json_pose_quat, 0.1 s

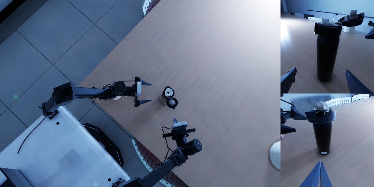R 480 -261 170, 52 76 -38, 82 -57 -2, 0. L 495 -53 143, 69 -72 -11, -72 -70 2, 87. Camera 300 -178 1341, 13 13 -98, 71 -71 0
{"right": {"position": [0.480, -0.261, 0.170], "rotation": [0.266, -0.740, -0.381, -0.487], "gripper": 0.000}, "left": {"position": [0.495, -0.053, 0.143], "rotation": [0.267, 0.687, -0.283, 0.613], "gripper": 0.087}}

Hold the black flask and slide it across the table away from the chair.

{"right": {"position": [0.481, -0.256, 0.174], "rotation": [0.273, -0.735, -0.387, -0.486]}, "left": {"position": [0.498, -0.061, 0.146], "rotation": [0.274, 0.681, -0.291, 0.614]}}
